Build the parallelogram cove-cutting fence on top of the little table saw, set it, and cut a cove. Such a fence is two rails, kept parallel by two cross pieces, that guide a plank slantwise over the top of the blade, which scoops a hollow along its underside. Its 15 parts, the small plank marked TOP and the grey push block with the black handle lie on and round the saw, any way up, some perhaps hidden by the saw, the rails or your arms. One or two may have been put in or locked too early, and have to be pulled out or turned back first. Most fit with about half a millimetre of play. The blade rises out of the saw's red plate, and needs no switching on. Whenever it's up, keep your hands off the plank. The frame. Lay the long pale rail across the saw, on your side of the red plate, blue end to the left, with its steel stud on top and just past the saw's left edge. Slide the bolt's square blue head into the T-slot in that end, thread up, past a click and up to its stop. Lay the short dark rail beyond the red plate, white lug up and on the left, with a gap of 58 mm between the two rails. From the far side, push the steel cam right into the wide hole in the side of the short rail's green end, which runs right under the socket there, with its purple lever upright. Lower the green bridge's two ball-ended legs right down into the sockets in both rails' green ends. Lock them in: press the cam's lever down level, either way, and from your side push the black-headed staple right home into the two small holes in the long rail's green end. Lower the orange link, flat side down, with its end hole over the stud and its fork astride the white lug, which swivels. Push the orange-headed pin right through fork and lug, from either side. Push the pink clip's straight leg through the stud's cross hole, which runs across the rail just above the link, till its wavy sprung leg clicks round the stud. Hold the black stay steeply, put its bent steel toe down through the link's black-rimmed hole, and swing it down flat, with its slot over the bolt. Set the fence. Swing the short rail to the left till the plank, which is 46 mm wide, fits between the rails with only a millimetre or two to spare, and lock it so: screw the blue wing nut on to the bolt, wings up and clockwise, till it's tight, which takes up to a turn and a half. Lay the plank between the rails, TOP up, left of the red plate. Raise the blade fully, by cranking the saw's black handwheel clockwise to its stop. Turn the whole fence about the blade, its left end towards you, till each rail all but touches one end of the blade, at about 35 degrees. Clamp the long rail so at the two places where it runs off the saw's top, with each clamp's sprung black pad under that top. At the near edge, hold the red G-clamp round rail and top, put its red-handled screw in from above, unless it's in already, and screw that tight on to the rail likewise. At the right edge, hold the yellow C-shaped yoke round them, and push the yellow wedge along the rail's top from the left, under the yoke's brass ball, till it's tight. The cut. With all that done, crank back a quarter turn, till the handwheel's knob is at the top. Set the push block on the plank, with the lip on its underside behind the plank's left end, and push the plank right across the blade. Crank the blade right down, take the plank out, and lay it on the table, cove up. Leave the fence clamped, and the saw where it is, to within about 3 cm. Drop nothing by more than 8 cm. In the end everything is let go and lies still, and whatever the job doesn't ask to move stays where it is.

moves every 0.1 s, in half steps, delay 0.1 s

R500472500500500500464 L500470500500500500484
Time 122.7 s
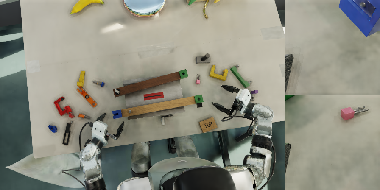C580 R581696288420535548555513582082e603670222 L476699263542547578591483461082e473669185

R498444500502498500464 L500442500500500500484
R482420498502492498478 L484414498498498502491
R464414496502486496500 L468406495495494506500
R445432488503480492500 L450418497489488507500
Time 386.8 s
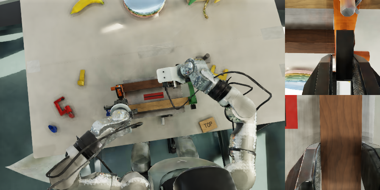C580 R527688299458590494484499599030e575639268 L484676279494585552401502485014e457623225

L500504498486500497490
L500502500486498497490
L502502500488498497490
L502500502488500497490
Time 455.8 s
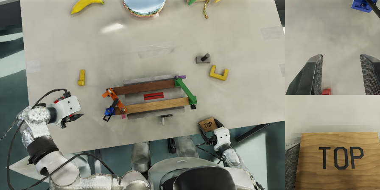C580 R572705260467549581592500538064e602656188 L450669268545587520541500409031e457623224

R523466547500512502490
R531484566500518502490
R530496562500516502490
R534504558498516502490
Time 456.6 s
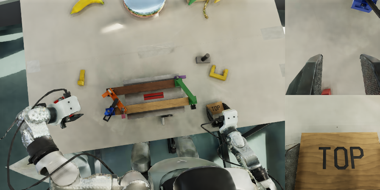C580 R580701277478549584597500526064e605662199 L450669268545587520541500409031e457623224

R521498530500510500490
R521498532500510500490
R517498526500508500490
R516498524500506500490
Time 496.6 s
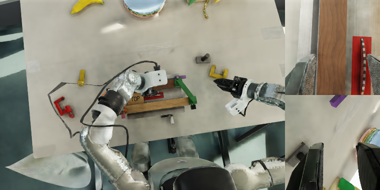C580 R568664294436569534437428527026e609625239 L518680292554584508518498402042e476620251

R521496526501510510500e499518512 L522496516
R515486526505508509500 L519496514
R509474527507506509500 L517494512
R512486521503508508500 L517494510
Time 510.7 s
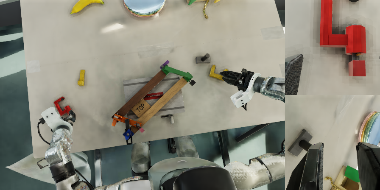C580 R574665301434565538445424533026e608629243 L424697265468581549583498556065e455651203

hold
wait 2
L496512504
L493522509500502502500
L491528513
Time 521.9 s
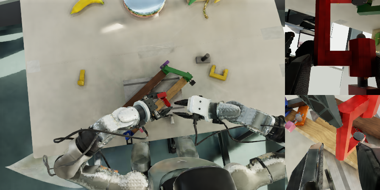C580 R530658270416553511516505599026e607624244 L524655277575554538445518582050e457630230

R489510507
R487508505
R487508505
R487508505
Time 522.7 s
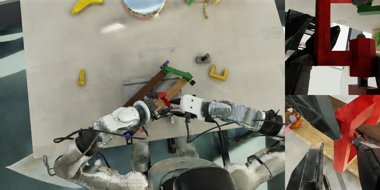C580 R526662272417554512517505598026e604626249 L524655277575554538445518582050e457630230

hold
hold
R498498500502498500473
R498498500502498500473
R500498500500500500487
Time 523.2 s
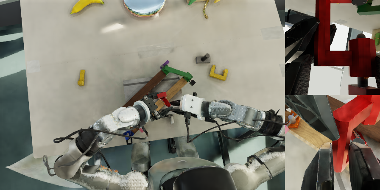C580 R526662272417554512517504598013e604626249 L524655277575554538445518582050e457630230

R500498500500500500488
R500498500500500500488
R500498500500500500488
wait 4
L500502500500500500514
L500502500500500500512
L500502500500500500509
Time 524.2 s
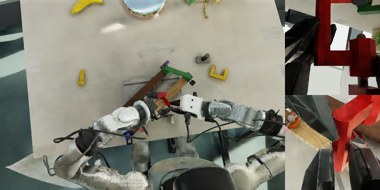C580 R526662272417554512517504598013e604626249 L524655277575553538445518582055e457630230

hold
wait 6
L477486489
L456472479
L442468474499498508500
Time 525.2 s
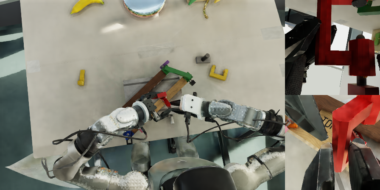C580 R526662272417554512517504598013e604626249 L521654276575554539445519581060e456629228

L442476476497498514500
R495508471503498510490 L443494484493494525500
R490516443506496519490 L442508494493488531500
R488512442508494519490 L458510497493490525500
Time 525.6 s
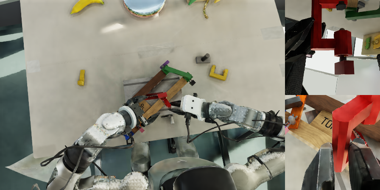C580 R526663270415552514518504598013e605627248 L511651272568562539441514580060e456624220

R484518440508492517490 L458514499491490523500
R487530438508494519490 L456512501491488525500
R489536434508494517490 L456512501493488527500
R487546450508494515490 L468510501494490517500
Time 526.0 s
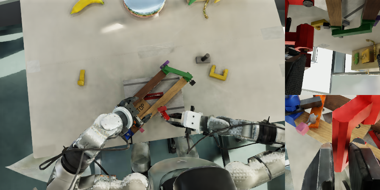C580 R525667260410542514516503599013e607632245 L504653272556573540436508576060e456623221

R490556467507494511490 L482508498495494508500
R494564477503496506490 L492502501
R499542488504496502490 L496500502
R499534490 L496500502
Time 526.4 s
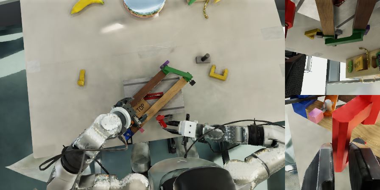C580 R523677256408536513515501599013e607641246 L502654272551577539433506574060e456623222

R499532490
R498534486500496502490e499534494
R499530488e499530494
R497522490
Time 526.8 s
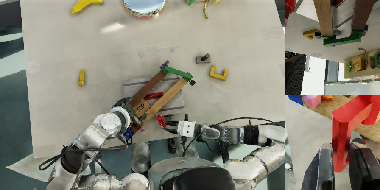C580 R523683256408536514515500599013e606645246 L501654272550577540433506574060e456623222

R497514492
R495514487
R498516486
R498516486498496504490
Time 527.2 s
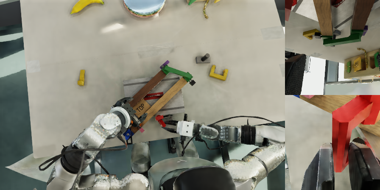C580 R523686257408536515515499599013e606648246 L501654272550577540433506574060e456623222

R498512484
R498506484
R496502483
R496500483
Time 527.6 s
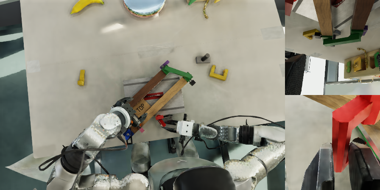C580 R523688257407535515516498599013e606650246 L501654272550577540433506574060e456623222

R496500481
R498500482
R498500482
R496498485
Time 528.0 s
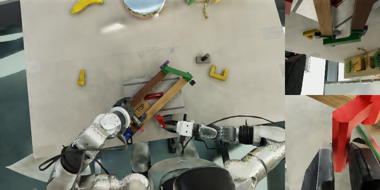C580 R523689256407535514515499599013e606650246 L501654272550577540433506574060e456623222

R497498492
R499500494
hold
hold
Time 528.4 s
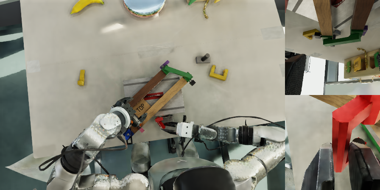C580 R523688255407534513514500599013e606650246 L501654272550577540433506574060e456623222

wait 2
R499500508
R498498516
R500498522
R499498526
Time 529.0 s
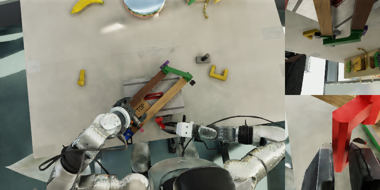C580 R523688255407534512513500599013e605650246 L501654272550577540433506574060e456623222

R500498520
R500498520
R500496520
R500494522
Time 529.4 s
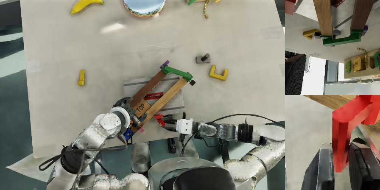C580 R523688258407535512512500599013e605650247 L501654272550577540433506574060e456623222

R500492518
R498492514
R499490512
R501494510
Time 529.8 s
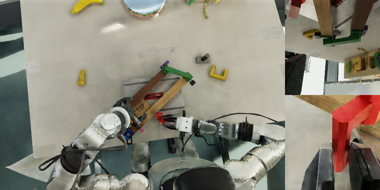C580 R523688259407534512512500599013e605649247 L501654272550577540433506574060e456623222

R501496508
R501496508
R501496508
R501496508
R499496506
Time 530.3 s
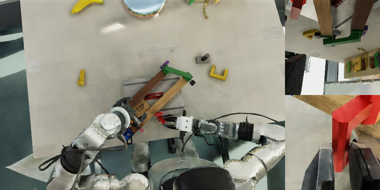C580 R523688260407535512513500599013e605649247 L501654272550577540433506574060e456623222

R499496506
R500496504
hold
hold
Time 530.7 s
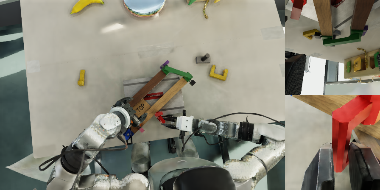C580 R523687260407535512512500599013e605649248 L501654272550577540433506574060e456623222

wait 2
R496498502
R492498503
R487498505
R485498504
R485498504
R483498504
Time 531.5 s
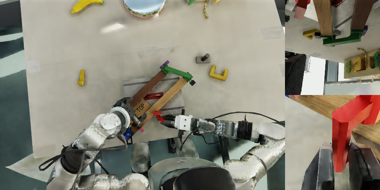C580 R521687261407535512513500599013e604649249 L501654272550577540433506574060e456623222

R483498504
R486498502
R486498502
R486498502
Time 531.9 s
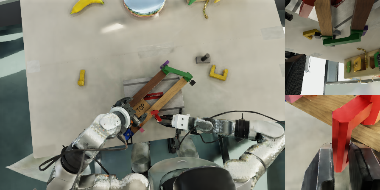C580 R519687261407535512513500599013e602650250 L501654272550577540433506574060e456623222

R485498504
R485498504
R488498503
R492498501
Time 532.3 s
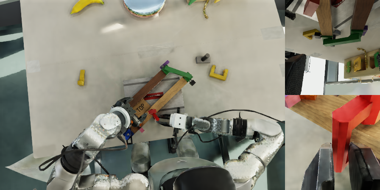C580 R517687262407535512513500599013e601651251 L501654272550577540433506574060e456623222

R496498500
hold
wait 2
L506526515493504509484
L515552528486508517484
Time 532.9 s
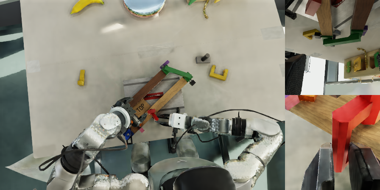C580 R517687262407535512513500599013e600652252 L501655272550577539433506574057e457623223

L513554532486506519490
L511536545494494515500
L524518561503490510500
L537512568505488507500
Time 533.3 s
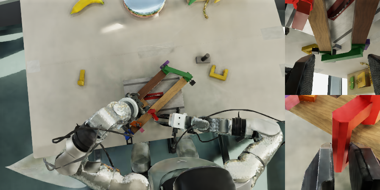C580 R517687262407535512513500599013e600652252 L506662278544584533435504576044e460625235

L541506567506484503500e541486551
L545498567506480501500e545482547
L547498567506478499500
L556508558502480502500
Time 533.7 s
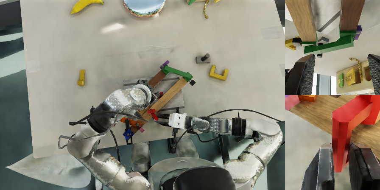C580 R517687262407535512513500599013e600652252 L513663290538583540429499570044e468624246

L561510553500482504500
L564512545497484506500
L558524526491490507500
L553534508487500509500
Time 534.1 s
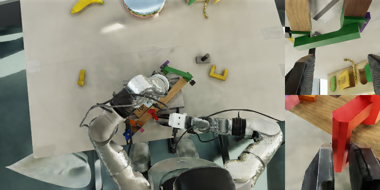C580 R517687262407535512513500599013e600652252 L525667299532585542423497564044e480624254

L546536499487504511500
L532524497491504509500
L523520494493506507500
L517518490493508507500
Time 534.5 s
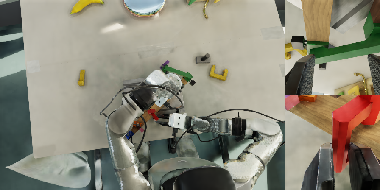C580 R517687262407535512513500599013e600652252 L533673298528590533424499565044e491626258

L515516488493510507500
L511512489495508506500
L511508493498508504500
L511506493498508504500
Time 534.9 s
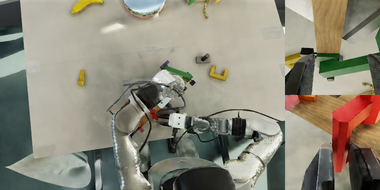C580 R517687262407535512513500599013e600652252 L535677296526592528427500569044e494627259

L509508493497506506500
L509508493497506506500
L511506493498506504500
L506500497
